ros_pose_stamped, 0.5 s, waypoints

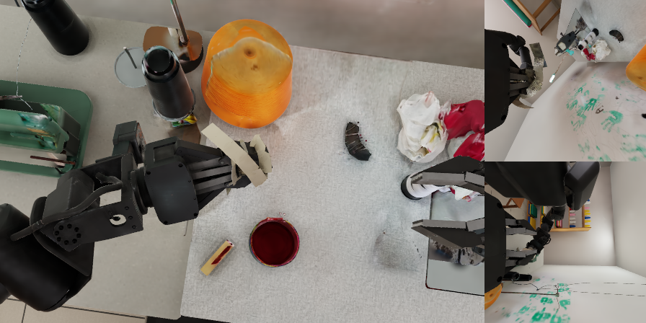R 291 -119 499, -9 100 0, 100 9 0, 35. L 333 40 378, 37 -93 1, 65 27 71, 4. Camera 211 39 970, 20 3 -98, 13 -99 0
right_pose: {position: {x: 0.2911, y: -0.1186, z: 0.4986}, orientation: {x: -0.479, y: -0.520, z: -0.477, w: 0.522}}
right_gripper: {position: 0.0348}
left_pose: {position: {x: 0.3325, y: 0.0399, z: 0.3781}, orientation: {x: 0.587, y: 0.389, z: -0.143, w: 0.696}}
left_gripper: {position: 0.0035}

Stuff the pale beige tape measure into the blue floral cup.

right_pose: {position: {x: 0.2928, y: -0.1255, z: 0.4997}, orientation: {x: -0.481, y: -0.518, z: -0.477, w: 0.522}}
right_gripper: {position: 0.0364}
left_pose: {position: {x: 0.3321, y: 0.0403, z: 0.3781}, orientation: {x: 0.587, y: 0.389, z: -0.143, w: 0.696}}
left_gripper: {position: 0.0000}
